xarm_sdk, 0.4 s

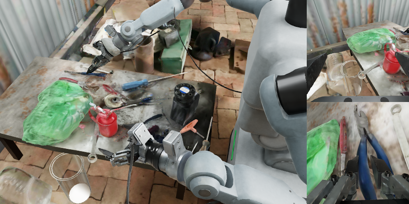R 768 -120 36, 63 37 -68, -8 -84 -54, 20. L 421 331 246, 93 -26 -26, -27 -96 -4, 101. Camera 169 717 859, 21 -66 -72, -95 -31 0
right.set_servo_cartesian([768.2, -120.4, 35.6, -141.7, -30.0, -27.2])
right.set_gripper_position(169)
left.set_servo_cartesian([421.1, 330.9, 245.7, -172.2, -74.9, -23.5])
left.set_gripper_position(850)

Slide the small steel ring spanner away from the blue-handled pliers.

right.set_servo_cartesian([769.1, -120.4, 35.7, -141.5, -30.1, -27.3])
right.set_gripper_position(0)
